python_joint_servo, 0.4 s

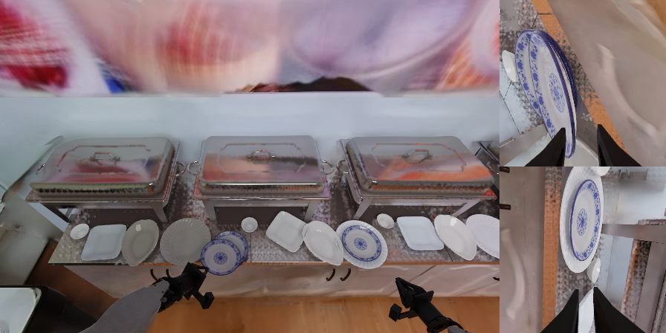R joints 10 -56 43 73 35 0 -31, 417 -454 90, 89 20 -40, 39 9 91, 12. L joints 3 45 -48 -81 -56 -7 9, 458 220 64, 54 -44 -72, -55 46 -70, 26. Torso joints -30. Base. Camera 159 62 980, 66 -1 -75, 0 -100 0
right.servo_j([0.176, -0.977, 0.745, 1.277, 0.606, 0.001, -0.538])
right.gripper.move(0.012)
left.servo_j([0.054, 0.785, -0.836, -1.419, -0.985, -0.120, 0.160])
left.gripper.move(0.026)
torso.move(-0.030)
base.move(0.000, 0.000, 0.000)

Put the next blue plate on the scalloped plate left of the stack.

left.servo_j([-0.001, 0.726, -0.811, -1.438, -0.990, 0.089, 0.154])
left.gripper.move(0.028)
